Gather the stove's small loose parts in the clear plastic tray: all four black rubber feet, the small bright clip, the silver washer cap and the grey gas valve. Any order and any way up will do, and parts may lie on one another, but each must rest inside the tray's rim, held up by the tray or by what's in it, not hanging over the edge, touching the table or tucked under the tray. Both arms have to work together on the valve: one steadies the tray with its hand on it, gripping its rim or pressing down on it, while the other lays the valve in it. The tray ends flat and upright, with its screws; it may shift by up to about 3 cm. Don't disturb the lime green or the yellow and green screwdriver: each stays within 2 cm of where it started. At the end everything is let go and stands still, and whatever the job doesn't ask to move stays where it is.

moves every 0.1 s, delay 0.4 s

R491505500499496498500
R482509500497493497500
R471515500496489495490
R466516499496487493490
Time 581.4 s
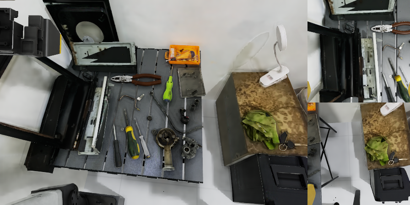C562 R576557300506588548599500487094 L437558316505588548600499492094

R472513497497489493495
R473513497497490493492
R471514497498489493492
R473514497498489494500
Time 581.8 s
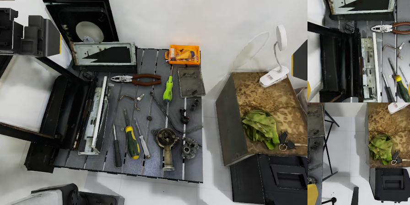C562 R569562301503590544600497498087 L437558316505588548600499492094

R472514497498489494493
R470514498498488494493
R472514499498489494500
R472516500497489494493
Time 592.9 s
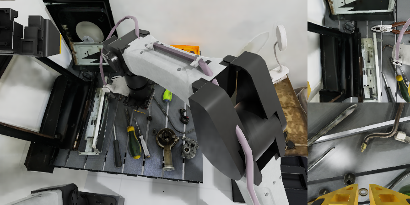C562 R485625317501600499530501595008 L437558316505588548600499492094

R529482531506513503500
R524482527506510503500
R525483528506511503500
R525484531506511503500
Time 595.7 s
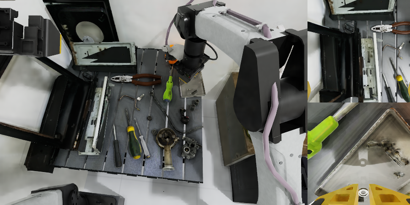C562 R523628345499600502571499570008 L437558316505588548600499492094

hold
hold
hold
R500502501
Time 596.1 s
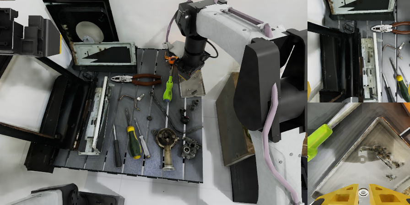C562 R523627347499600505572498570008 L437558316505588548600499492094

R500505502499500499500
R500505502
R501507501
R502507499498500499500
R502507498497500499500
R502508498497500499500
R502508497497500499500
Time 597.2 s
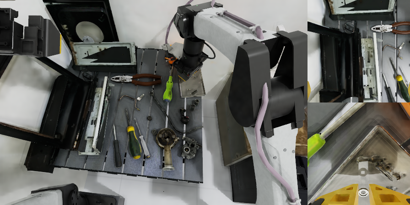C562 R522631349499600504572498570008 L437558316505588548600499492094

R502506496
R503505496497500499500
R503507494497500499500
R503509495497500499500
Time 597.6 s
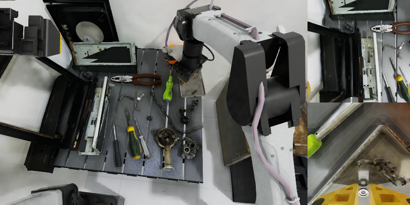C562 R523634348500600501572499570008 L437558316505588548600499492094

R502509494497500499500
R503510493496500499500
R503510493496500499500
R503510493496500499500
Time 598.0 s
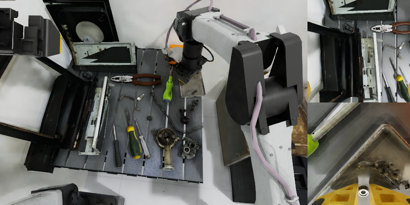C562 R523635348500600500572500570008 L437558316505588548600499492094

R503510493496500499500
R503510494496500499500
R500500500500500500500
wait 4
R500499499
R500499499500500500514
R500499500500500500508
hold
hold
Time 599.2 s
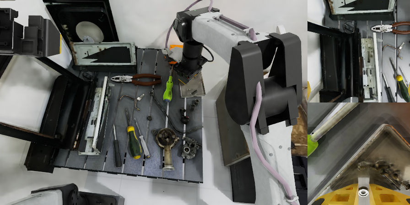C562 R523635348500600500572500570008 L437558316505588548600499492094

hold
hold
hold
R499496501
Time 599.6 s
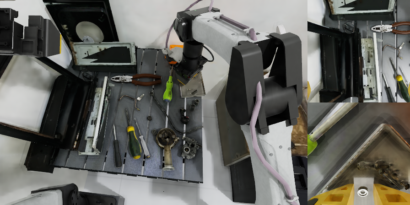C562 R523635348500600500572500570017 L437558316505588548600499492094

R499494501502500500500
R499487504504500501500
R498480505505500501500
R497471505505497501500
R495461506505495501500
R488456507506488502500
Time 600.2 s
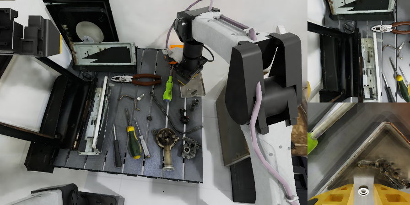C562 R523635347500600499572500570017 L437558316505588548600499492094

R482458507508482502500
R476467500506477502500
R471472494505474501500
R468474493506473502500
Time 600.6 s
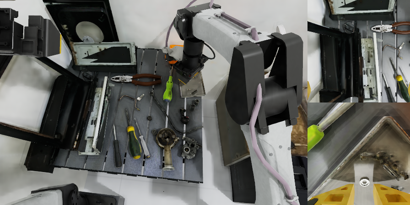C562 R523631347500600498570501571017 L437558316505588548600499492094

R469475492506473502500
R471475492506473502500
R471474491506473502500
R470473490506473502505
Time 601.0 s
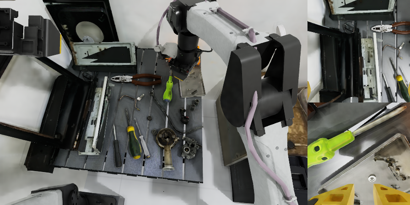C562 R517627346500600499554500584017 L437558316505588548600499492094

R470473489507473503505
R470473490507473503505
R471473488506473503500
R471476489506473502500
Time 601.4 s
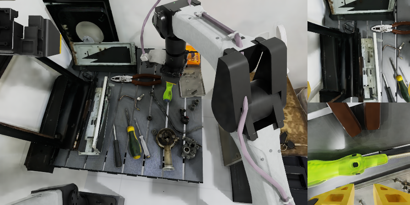C562 R510627344500600499533501594017 L437558316505588548600499492094

R470477489506473503500
R470478489506473503500
R470480490506473503500
R470482491506473503500
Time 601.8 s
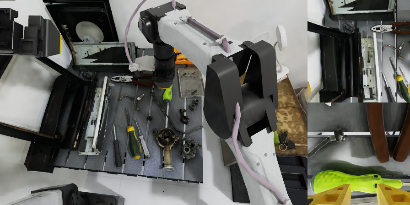C562 R500626339500600500504500600023 L437558316505588548600499492094

R470483491506473503500
R477484495506480503500
R479486497506482503500
R482489498505484503500
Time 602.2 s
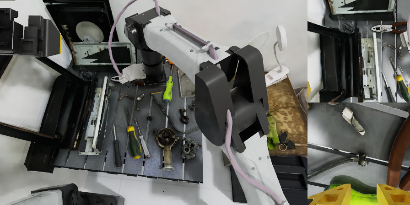C562 R492626335500600500478500598023 L437558316505588548600499492094

R483490497505484502500
R485491496504487502500
R486493496503490502500
R488495497503492502500
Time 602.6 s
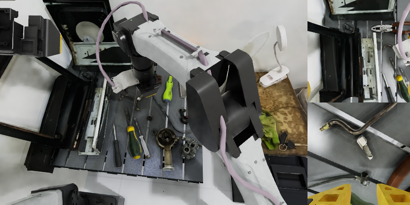C562 R486626332498600502458498591023 L437558316505588548600499492094

R489497497503493501500
R489499495502493501500
R490500493501494500500
R492501494501495500500
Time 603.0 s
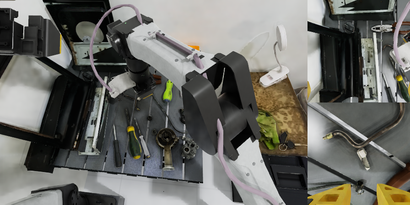C562 R482626331497600503448495585023 L437558316505588548600499492094

R495501495500497500500
R497501496
R498501496
R498501496
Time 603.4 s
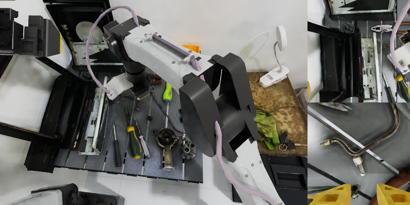C562 R479626331496600505444493582023 L437558316505588548600499492094

R497501496
R498501496
R498500497
hold
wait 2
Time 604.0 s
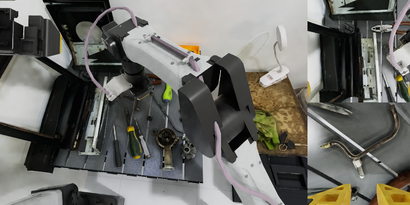C562 R479626330496600505442493581023 L437558316505588548600499492094

R500503500500500500500
R500508501499500499500
R501513499498500498500
R501517499497500497500
R501513500497500498500
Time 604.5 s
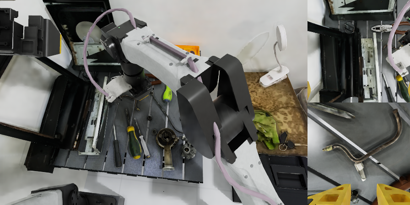C562 R478626330496600505442494581023 L437558316505588548600499492094

R500511500498500498500
R499506502
R498504502500500500500
R498504502
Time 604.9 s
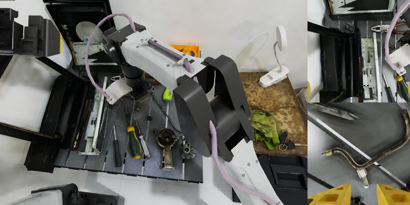C562 R479629329497600503442496581023 L437558316505588548600499492094

R499506501499500499500
R500508500
R499506502
R499503502500500499500
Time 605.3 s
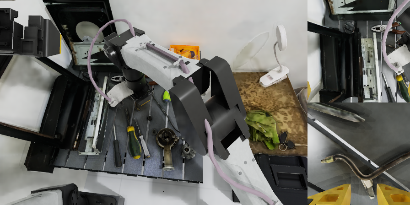C562 R479634328500600500442500581023 L437558316505588548600499492094

R499504501
R498503502
R499503502
R499503502500500500495
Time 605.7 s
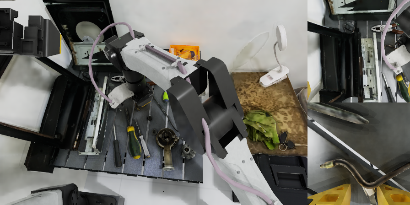C562 R480636328501600499442501581023 L437558316505588548600499492094

R499503502500500500495
R499503502500500499494
R499503502500500500494
R500503501500500499494
R501503500499500499495
R501503499499500499495
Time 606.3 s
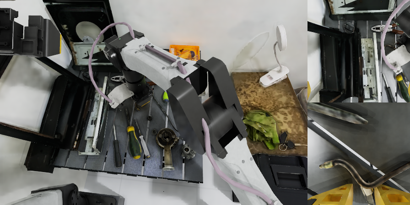C562 R480636328501600499442501581018 L437558316505588548600499492094

R501503498499500499495
R502503498499500499495
R502503498499500499495
R502503498499500499495
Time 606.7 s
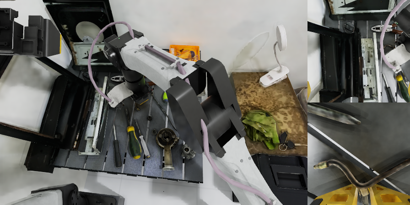C562 R479636329500600499442501581010 L437558316505588548600499492094

R502503498499500499507
R501503498
R501503498
R501503498
R502503498
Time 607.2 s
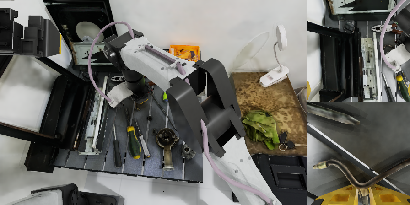C562 R479636329500600499442501581009 L437558316505588548600499492094

R501503498
R501503498
R502503498
R501500499
R501498499500500500500
R499491501502500502500
R498484503503500503500
R500471504503503502500
R501458507503506502500
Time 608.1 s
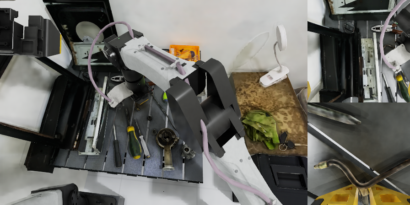C562 R479636329501600499442501581009 L437558316505588548600499492094

R510453515505513504500
R520457524508520506500
R522466519506518504500
R531463520507521505500
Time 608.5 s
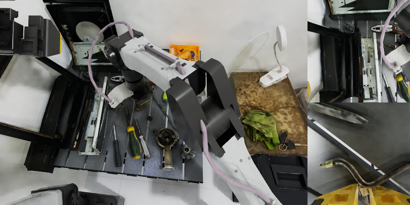C562 R480634328503600497442504581009 L437558316505588548600499492094

R533460521508522505500
R526459517508519505500
R530461520509521506500
R534464520509523505500
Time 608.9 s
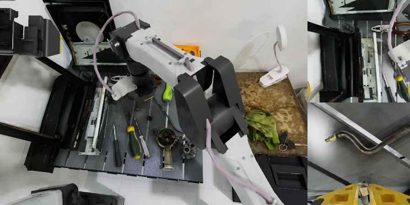C562 R486631330504600495453506588009 L437558316505588548600499492094

R529465516508519505500
R532466519509521505500
R535468519509522505500
R528468516508519504500
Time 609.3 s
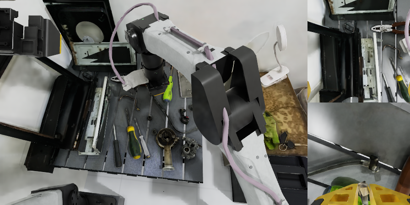C562 R494629333503600496467505594009 L437558316505588548600499492094

R532470517508521504500
R534472518509522504500
R528472516509519504500
R528473516509518504500
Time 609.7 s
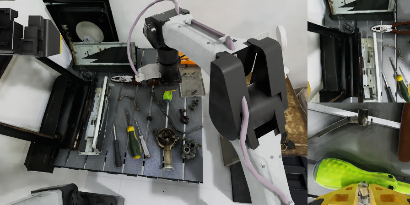C562 R506629337502600496489504599009 L437558316505588548600499492094

R524474515509517504500
R522475514509516503500
R520474514509514503500
R515472512509511503500
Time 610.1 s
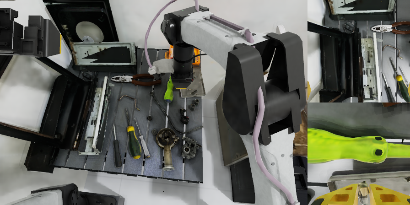C562 R517630340502600497507503600009 L437558316505588548600499492094

R512473511509509503500
R510473511509508503500
R510473512509507503500
R510473512509507503500
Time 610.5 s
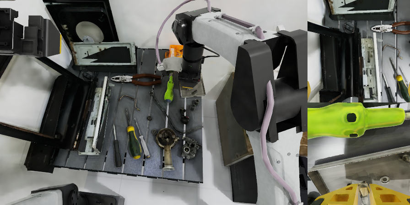C562 R523632342501600497519503598009 L437558316505588548600499492094

R510474512509507503500
R510475511508507503500
R508474510508506503500
R505473510508504503500
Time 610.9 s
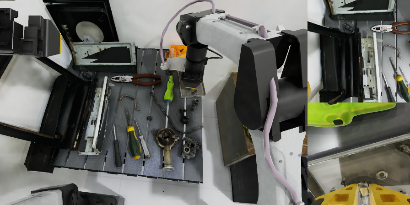C562 R525634342501600498524502597009 L437558316505588548600499492094

R503472509508504502500
R503471509508503502500
R503471510508503503500
R503471510508503503500
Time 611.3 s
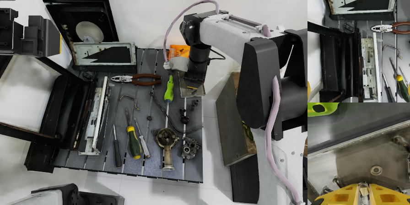C562 R527635343501600498527502596009 L437558316505588548600499492094

R502473509508503502500
R501478507506502502500
R500488503504501501500
R500498500
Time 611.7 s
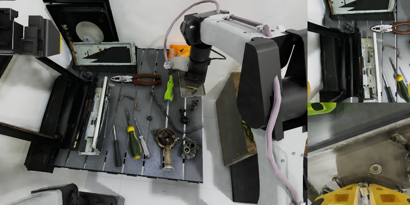C562 R528634343501600499528501596009 L437558316505588548600499492094

R500502499
R500502499
hold
hold
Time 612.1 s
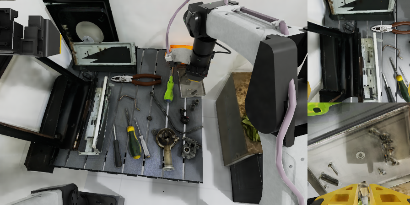C562 R528627346499600506530495595009 L437558316505588548600499492094

R501506499498500500500
R502512498497500499500
R502519497495500499500
R503527495493500498500
R502529494492500498500
R502530494492500498500
R501524496494500499500
R501519497496500499500
R501516498496500499500
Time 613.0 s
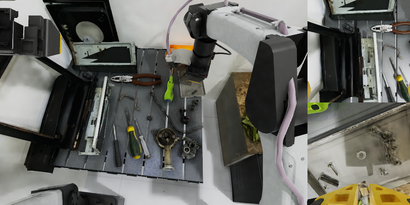C562 R529629345499600504530496595009 L437558316505588548600499492094

R501516496496500499500
R501516497496500499514
R501516497496500499506
R501516496496500499500
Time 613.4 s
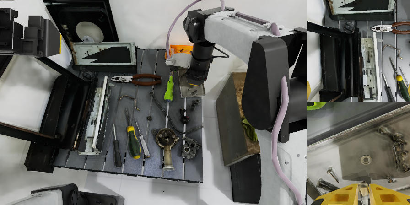C562 R529632344500600502530498595009 L437558316505588548600499492094

R501514497496500499500
R501508499
R500504501
R500504501
